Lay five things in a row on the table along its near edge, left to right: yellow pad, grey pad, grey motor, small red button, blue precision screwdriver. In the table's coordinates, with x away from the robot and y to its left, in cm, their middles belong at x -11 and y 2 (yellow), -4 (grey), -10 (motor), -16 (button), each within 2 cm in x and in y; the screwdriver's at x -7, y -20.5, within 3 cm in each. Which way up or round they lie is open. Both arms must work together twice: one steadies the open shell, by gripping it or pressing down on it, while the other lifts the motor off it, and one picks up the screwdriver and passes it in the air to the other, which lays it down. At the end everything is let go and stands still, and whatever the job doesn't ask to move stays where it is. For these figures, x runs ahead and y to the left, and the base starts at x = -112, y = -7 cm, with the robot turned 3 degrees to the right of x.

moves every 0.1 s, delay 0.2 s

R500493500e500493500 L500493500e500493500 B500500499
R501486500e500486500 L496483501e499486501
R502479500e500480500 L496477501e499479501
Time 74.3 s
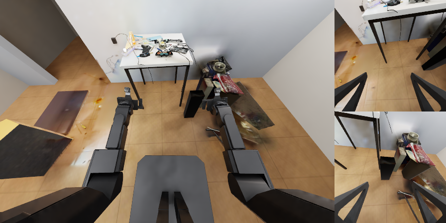C560 R575630347509555583599485500100e580605230 L441628350495552585599512499099e432606232

R501474500e500474500 L497471501e499474500
R501469500e500470500 L498467501e499469501
R501465500e500466500 L498463501e499465501
R500461501e499462500 L498460501e500461500
R500458501e499458500 L497456501e500458500
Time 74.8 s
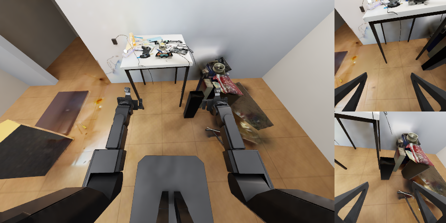C560 R575630347508556582599485501100e582605230 L441628349494553585599512500099e434606231

R500458501e499454499 L497456501e501454499
R501458501e499450499 L497456502e501450500
R501458501e498446499 L497456502e501446499
R502458501e496443498 L497455502e502442499
R501457501e495439498 L497453503e503439499
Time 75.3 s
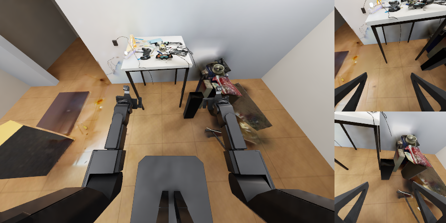C559 R577623353508556582599485501100e586602237 L444621354493554584599512501099e436603237

R501456502e494436498 L497453503e504435499
R501463502e493439498 L498460504e505438499
R501469503e491443498 L498466504e507442499
R501474502e491444498 L498470504e508443499
R502477501e491447498 L497473503e508446499
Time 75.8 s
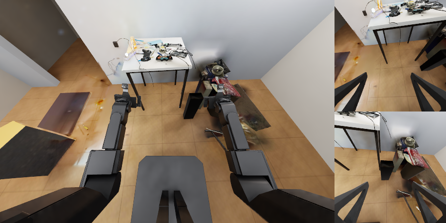C559 R575622348508556582599485501100e584605232 L441621350493553584599512501099e432605233

R501480501e491450498 L497476503e507449499
R501483500e491453498 L497479502e507452499
R502484500e492455498 L497480502e506454499
R502484500e492458498 L497480501e506457499
R501485500e493461498 L498481501e506460499
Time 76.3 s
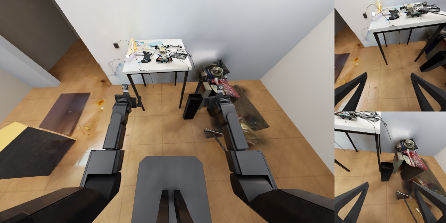C559 R571623347508555583599485500100e580604230 L438621350495552585599512499099e428605232

R500484500e493464498 L500481501e506463499
R499484499e493467498 L500482501e506466499
R500483500e494469498 L499482501e504469499
R500483500e496472499 L498482500e503472499
R500483500e498474499 L499483500e502474499
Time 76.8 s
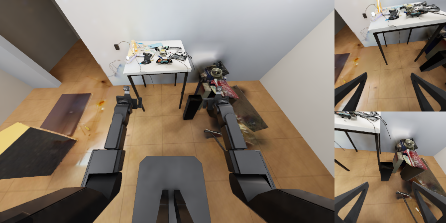C560 R572628350508555583599485501100e581607233 L439627351494552585599512500099e430607234

R500483499e498477499 L500483500e502477500
R500483500e499480500 L500484500e501480500
R500485500e499483500 L500484500e501483500
R500488500e499486500 L500487500e501486500
R500491500e499489500 L500490500e501489500
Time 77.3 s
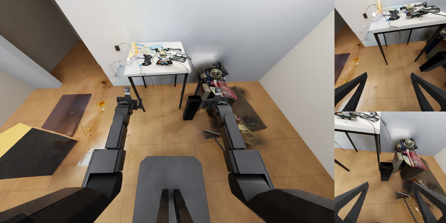C560 R574626349507556583599485501100e582602232 L440625349493552585599512501099e433603231

R500494500 L500493500
R499495501 L500495501
R500497501 L500496501
R500498501 L501497501
R500498501 L500497501
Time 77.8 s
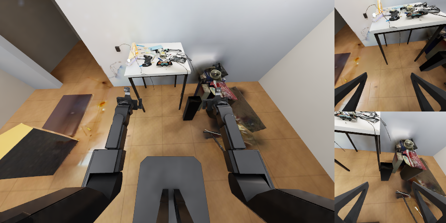C560 R573628350507556582599485502100e581604233 L439626351493553584599512501099e432604233

R499498501 L500497501
R500498500 L500498500
L500498500
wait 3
R496494486497496501500 L509497491495504501500
R492489473493492501500 L518494481489508502500
R494486473495492500500 L517490483492507502500
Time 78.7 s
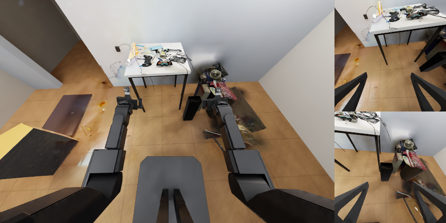C560 R572628350506557582599485503100e582604233 L439626350493554584599512500099e432604233

R499483474496492499500 L517493479492508502500
R495482471494491501500 L519499473488509502500
R497484474496492500500 L516497477490508502500
R497484474496492500500 L517495479491508502500
R494484469493491501500 L518496476489509503500
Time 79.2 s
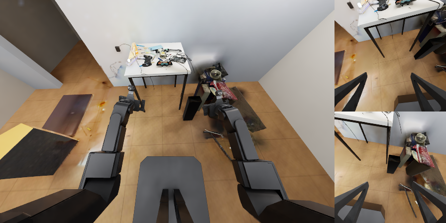C560 R567624336493567574598489519100e587602224 L448622342502568573598513486099e431604232

R497485474495493500500 L516496479491508502500
R497484474496492499500 L517496479490508502500
R494484470494490500500 L519497475488509502500
R497486473495492500500 L517494481492508502500
R497485474495493500500 L516492482491508502500
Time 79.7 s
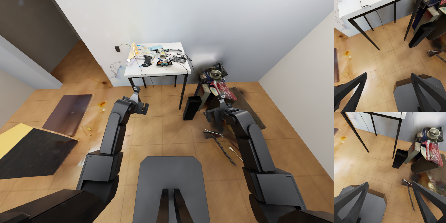C560 R563619322481575563594495535100e594599218 L456620332508581558595512471099e429603232

R493484470493491501500 L519494477488510502500
R495486474495492500500 L516491485493508502500
R500491488499496499500 L516489487493508502500e489494513
R501496496 L518491484491508502500e453476531
R501498498e510493501 L515491486493508503500
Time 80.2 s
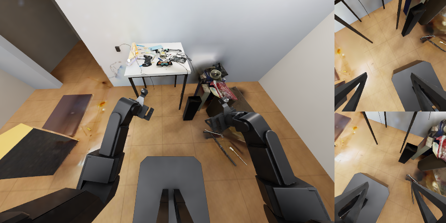C560 R560614309472581552589501546100e600595213 L464618322512590543590508458099e429603233

R502499498e512492501 L500494492497508507500
R501499497 L504496493497506504500e469473529
R498499497 L511498489495505501500e474472531
R498499498 L503496492496506504500
L502496494497504503500
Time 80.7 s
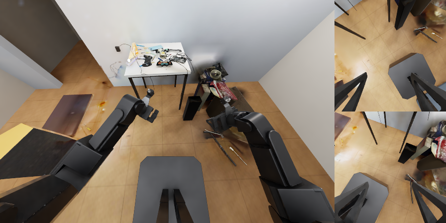C560 R562613309473581552589500546100e603594213 L472615315516595528585501448099e410592248

L505498493497503501500e489482520
Re509494502 L504498492497504502500e488480520
Re509494502 L499497495497503503500
L503497495497503502500
L502499495498502501500e493485515
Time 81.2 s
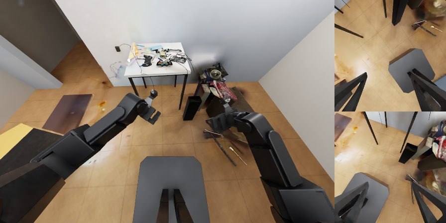C560 R561613308472581552588501547100e604593213 L474614313515596523583500444099e403582259

L499499497
L494500500
L497501499
L498501499
L498501499
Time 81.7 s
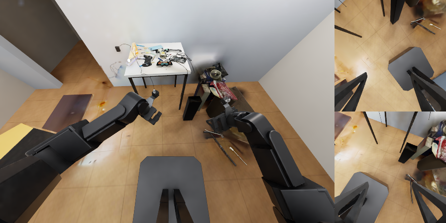C560 R561613308472581552588500547100e605592213 L476613312515597521581500442099e401579263

L498501500
L498500500
hold
hold
hold
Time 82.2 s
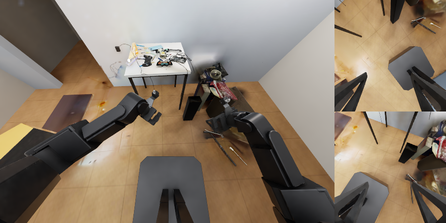C560 R561613308472581551588500547100e605592213 L475613311515597520581500442099e401578263

hold
B505500500
B510501500
B515502500
B519502500
B520503500
B521503501
B521504501
B521504501
B520504500
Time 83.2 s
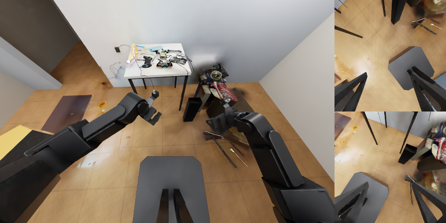C560 R561615306473581552589500546100e604594211 L475615310515597520581500441099e401580263

B520504500
B520504500
B520504501
B520504501
B520504501
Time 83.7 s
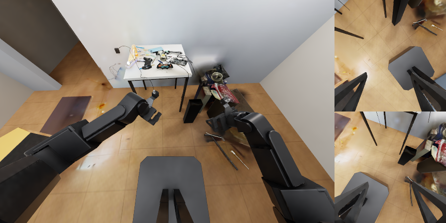C559 R561614309473581552589500545100e603594212 L476615314515597520580500440099e400580267

B520504501
B521504501
B521504501
B521504501
B521504500
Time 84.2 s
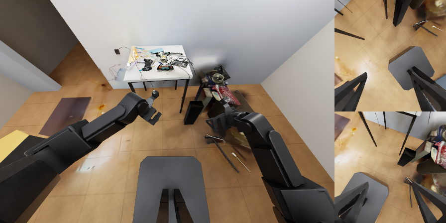C561 R560614301472581551588500548100e605594206 L475615304515597520581500442099e401580255

B520503501
B520503501
B520503501
B520504501
B520504501
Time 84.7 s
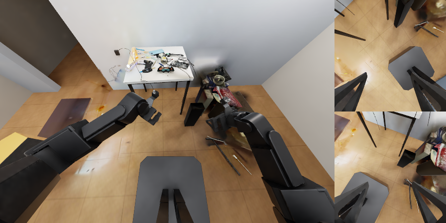C560 R559611309473581552589500546100e603590214 L474611313515597520581500441099e399576266

B520504500
B520504500
B521504501
B521504501
B521504501
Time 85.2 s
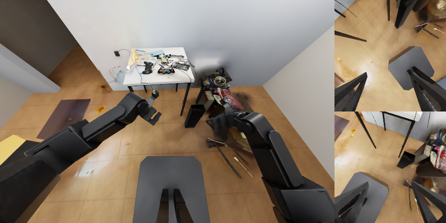C560 R559612310472581552588500547100e603592215 L474613314515597520581500441099e399578266

B521504501
B520504501
B520504501
B520504501
B520504501
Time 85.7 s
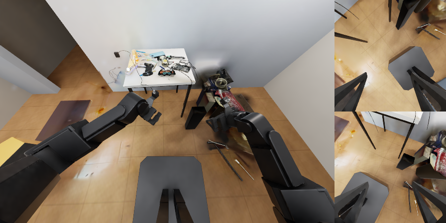C560 R561615308473581552589500545100e603594211 L476615312515597520580500440099e400580266

B520504501
B520504500
B521504500
B521504501
B521504501
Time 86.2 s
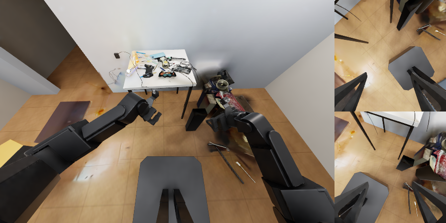C560 R563615307473581552589500546100e605595211 L477616311515597520580500440099e402581264

B521503501
B520503501
B520503501
B520504501
B520504501
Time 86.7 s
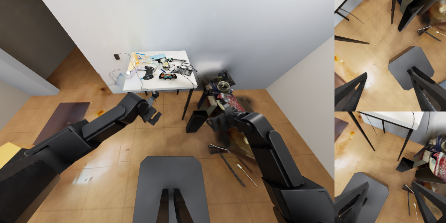C559 R559612307473581552589500546100e602591211 L473612311515597520580500441099e398577264

B520504501
B520504501
B521504500
B521504500
B521504501
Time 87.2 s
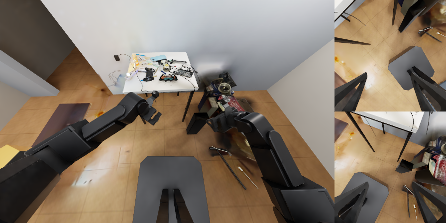C559 R565617312471581551588500548100e610597218 L479618314515597520582500443099e405583265

B520504501
B520504501
B520504501
B520504501
B520504501
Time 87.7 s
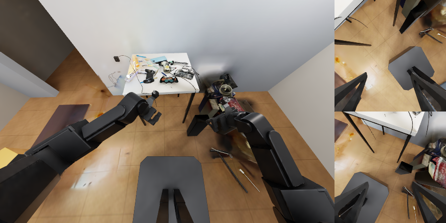C560 R561614304472581552588500547100e605593209 L475614308515597520581500441099e401579260

B521504501
B521504501
B521503501
B520503500
B520503501
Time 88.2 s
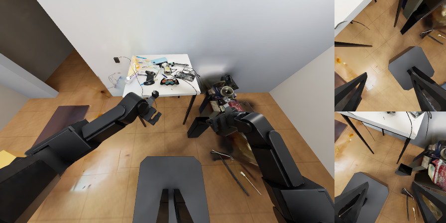C560 R561614308473581552589500546100e605594212 L476615312515597520581500441099e401580264

B520504501
B520504501
B520504501
B521504501
B521504501
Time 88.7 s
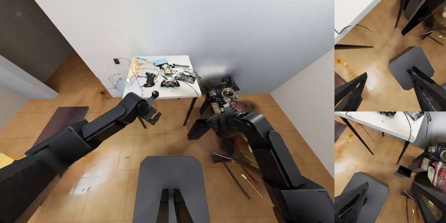C560 R562614306473581552589500546100e605594210 L477615310515597520580500440099e402580263

B521504500
B521504501
B520504501
B520504501
B520504501
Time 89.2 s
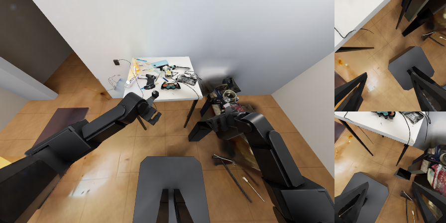C560 R562615308472581552589500546100e605594213 L476615312515597520581500441099e401580264

B520504501
B520504501
B520504500
B520504500
B520503501
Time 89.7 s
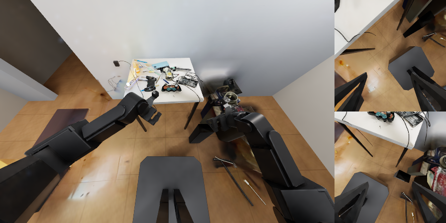C559 R568616310473581552589500545100e610595213 L482616315515597520580500440099e407581268

B521503501
B521503501
B521504501
B521504501
B520504501
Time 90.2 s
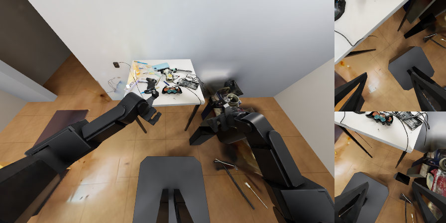C560 R563615306473581552589500546100e606595210 L477616310515597520581500441099e402581262

B520504501
B520504501
B520504501
B520504501
B521504500
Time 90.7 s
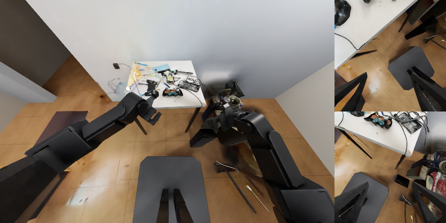C559 R563616309472581552588500547100e607596214 L477617313515597520581500441099e403582265

B521504500
B521504501
B521504501
B520504501
B520504501
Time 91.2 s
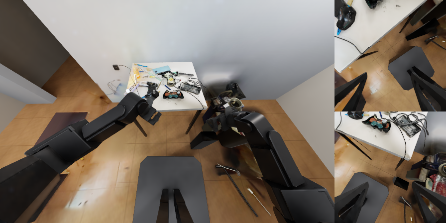C560 R562616304473581552589500545100e605595208 L477617309515597520580500440099e401581262

B520504501
B520503501
B520503501
B520503501
B520504501
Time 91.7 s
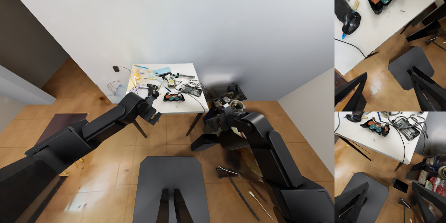C560 R566615310472581552589500546100e610595214 L481616314515597520581500441099e406581266

B521504500
B521504500
B521504501
B521504501
B520504501
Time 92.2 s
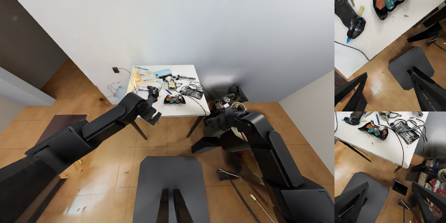C560 R562614307473581552589500546100e605594211 L476615311515597520580500441099e401580264

B520504501
B520504501
B520504501
B520504501
B521504501
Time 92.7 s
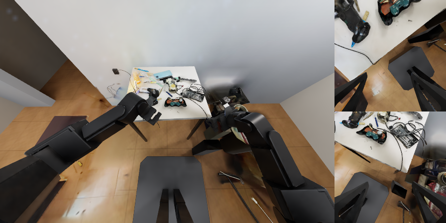C560 R564618310472581551588500547100e608597215 L478618313515597520581500442099e404583265

B521504501
B521504501
B521503501
B520503501
B520503501
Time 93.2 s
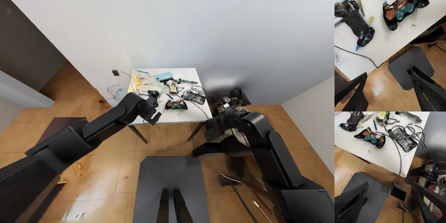C560 R567613308472581552588500547100e611592212 L481614311515597520581500441099e407578263

B520504501
B520504501
B520504500
B520504501
B520504501
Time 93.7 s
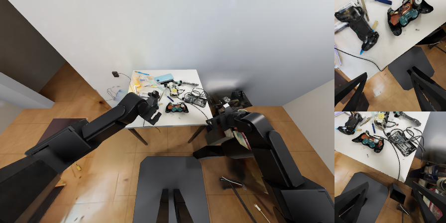C560 R558614305473581552589500546100e601593210 L472614309515597520581500441099e397579262

B521504501
B521504501
B521504501
B521504501
B520504500
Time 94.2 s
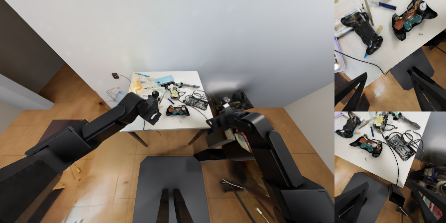C560 R562615310471581551588500548100e607594215 L476615312515597520582500442099e402580263

B520504500
B520504501
B520503501
B520503501
B521503501
